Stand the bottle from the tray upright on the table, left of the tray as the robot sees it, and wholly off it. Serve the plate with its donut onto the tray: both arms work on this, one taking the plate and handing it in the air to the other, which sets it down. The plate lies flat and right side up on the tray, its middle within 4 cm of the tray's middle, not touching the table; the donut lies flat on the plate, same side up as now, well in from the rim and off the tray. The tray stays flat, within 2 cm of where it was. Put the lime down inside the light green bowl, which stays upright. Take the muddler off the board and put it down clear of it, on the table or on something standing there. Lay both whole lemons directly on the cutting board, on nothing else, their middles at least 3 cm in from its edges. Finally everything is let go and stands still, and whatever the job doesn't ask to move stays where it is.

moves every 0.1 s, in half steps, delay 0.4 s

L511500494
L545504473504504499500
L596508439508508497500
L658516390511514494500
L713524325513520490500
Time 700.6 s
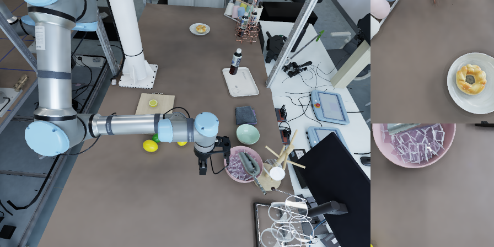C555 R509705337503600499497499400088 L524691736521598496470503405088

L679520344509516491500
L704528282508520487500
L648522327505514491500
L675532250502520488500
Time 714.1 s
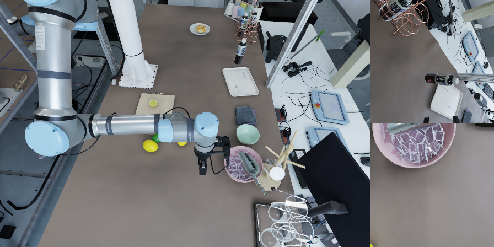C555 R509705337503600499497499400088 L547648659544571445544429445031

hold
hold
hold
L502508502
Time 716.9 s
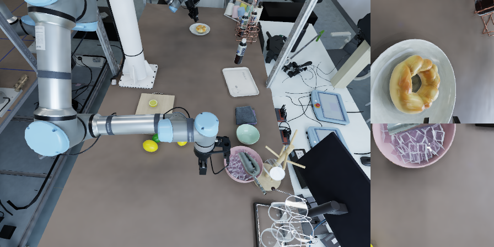C555 R509705337503600499497499400088 L520736705545571446544430444031

L470504531
L482502517
L491500509
L495500507
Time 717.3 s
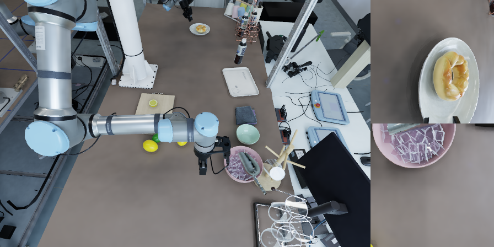C555 R509705337503600499497499400088 L508741717545571445544429445031

L497500505
L497500505
hold
hold
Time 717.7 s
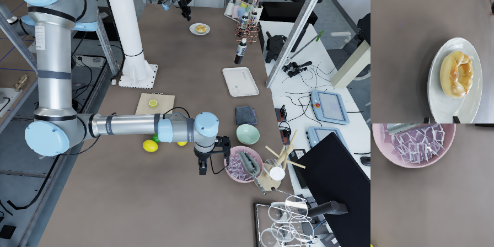C555 R509705337503600499497499400088 L505741720544570445544429445031

hold
hold
hold
L510508499
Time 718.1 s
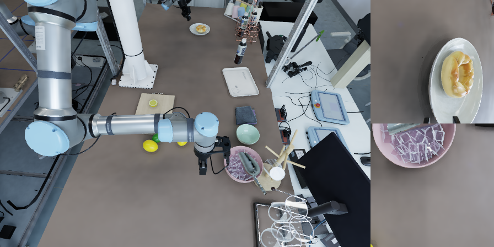C555 R509705337503600499497499400088 L505741721544570445544429445031

L518516499
L526524500
L534528499
L536532499
L538532500
L540532500
L538530500
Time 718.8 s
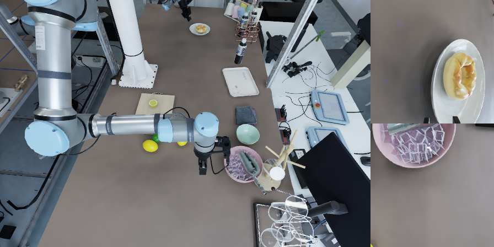C555 R509705337503600499497499400088 L506743721544571445545429445031

L533530493
L530530485
L527532478
L525530476
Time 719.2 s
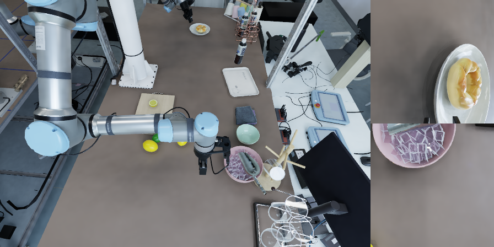C555 R509705337503600499497499400088 L510747721544571445545429445031

L523530474500500500488
L521526477500500500488
L515520482500500500470
L512512486500500500470
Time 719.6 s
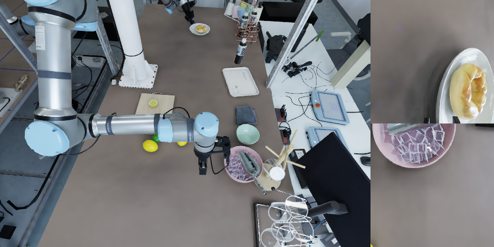C555 R509705337503600499497499400088 L514751720544571445545429445031

L507508491500500500477
L505504493500500500482
L503502495500500500491
L503500495500500498495
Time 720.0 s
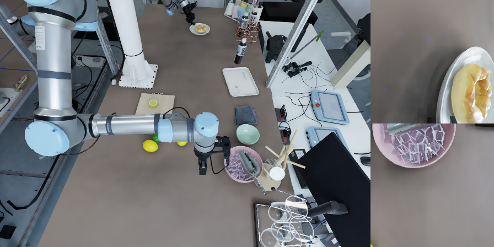C555 R509705337503600499497499400088 L516754718544571445545429445021

L504500497500500498495
L504500497500500498495
hold
hold
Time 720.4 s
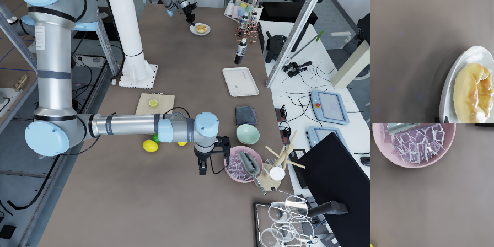C555 R509705337503600499497499400088 L516755717544571445545430445007

hold
hold
L500468476
L501438451
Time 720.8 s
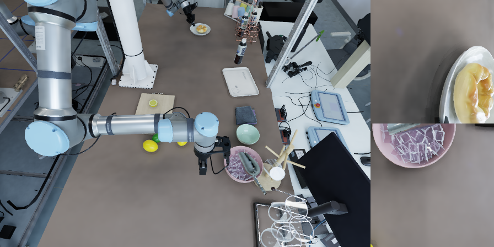C555 R509705337503600499497499400088 L517755717545571445544429445006

L502416419
L503404396
L503422413
L501446437
L501468464
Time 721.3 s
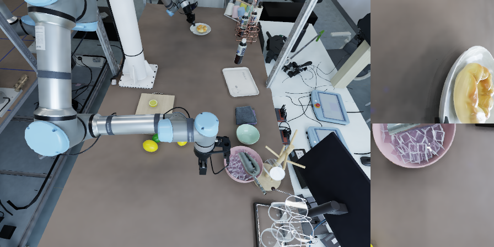C555 R509705337503600499497499400088 L517752714545570445544429445006

L500484484
L499492494
L500496498
hold
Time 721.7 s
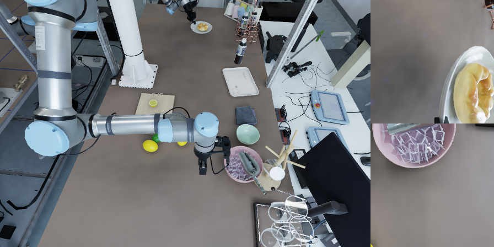C555 R509705337503600499497499400088 L517742704545570445544429445006

hold
hold
hold
hold
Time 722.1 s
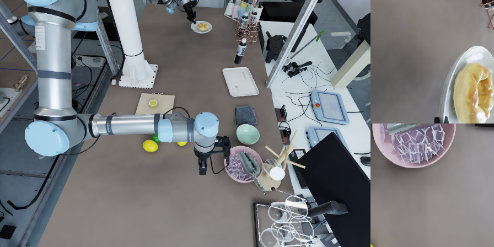C555 R509705337503600499497499400088 L517741702545570445544429445006

L505504491
L523510462
L546520414
L573532352
L594538286
L578532315
L583532269
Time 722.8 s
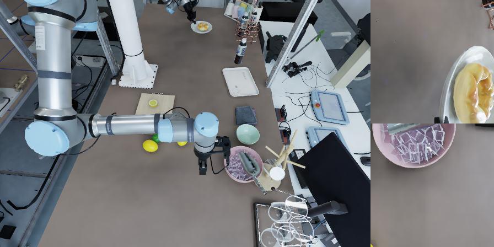C555 R509705337503600499497499400088 L518741701545571445544429445006

L581528225
L561522271
L556514223
L536508291
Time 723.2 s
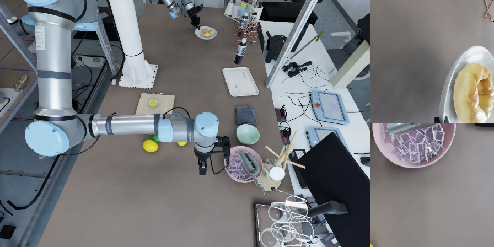C555 R509705337503600499497499400088 L528745681545571445544429445006

L528500239
L517496299
L507486244
L492472202
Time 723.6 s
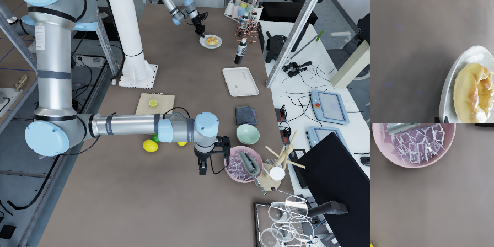C555 R509705337503600499497499400088 L536748652545571445544429445006

L488474253
L472458225
L473464300
L459450276
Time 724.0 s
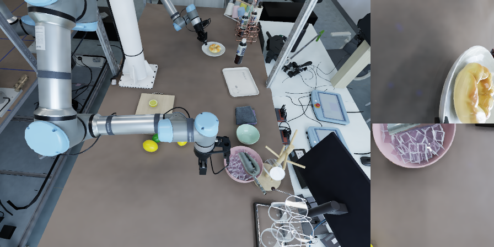C555 R509705337503600499497499400088 L539748625545571445544429445006

L445438265
L452446311
L444438310
L442436327
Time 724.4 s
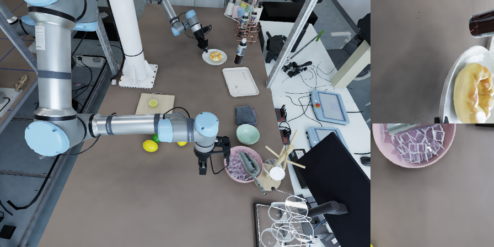C555 R509705337503600499497499400088 L537744594545571445544429445006

L442436343
L451446374
L463462414
L476476449
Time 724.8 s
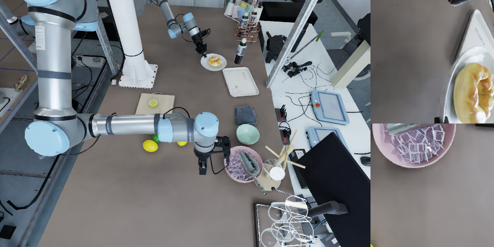C555 R509705337503600499497499400088 L532738570545571445544429445006

L486486472
L491492483
L494494489
L495496493
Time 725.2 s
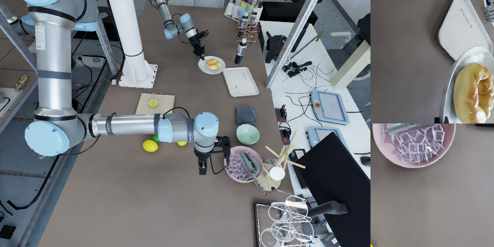C555 R509705337503600499497499400088 L526732554545571445544429445006

L497498496
hold
hold
hold
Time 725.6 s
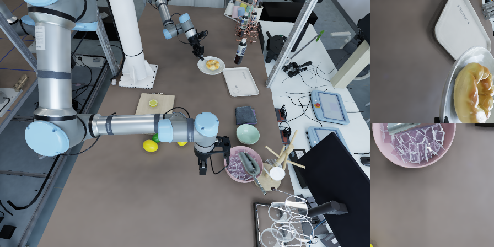C555 R509705337503600499497499400088 L525730552545571445544429445006

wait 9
R502500502
R507504509498500500500
R517508518496502499500
R529512532492504497500
R543518546489504496500
R556522563487506494500
R567528581487508492500
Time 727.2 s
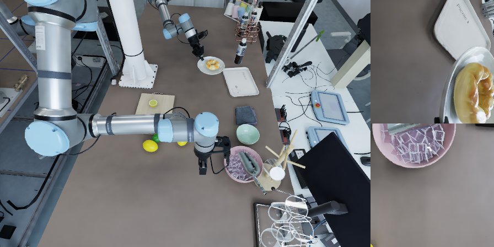C555 R509706337503600499497499400088 L525730552545571445544429445006

R575534600484510488500
R585538621486510486500
R590542642487512482500
R593546664489512477500
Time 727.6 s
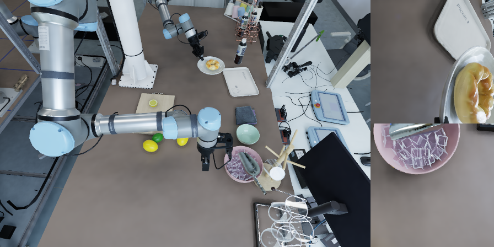C555 R514708342504600495495495400088 L525730552545571445544429445006

R594550688492514473500
R590552711497516468500
R585552734503518465500
R574552756511518462500
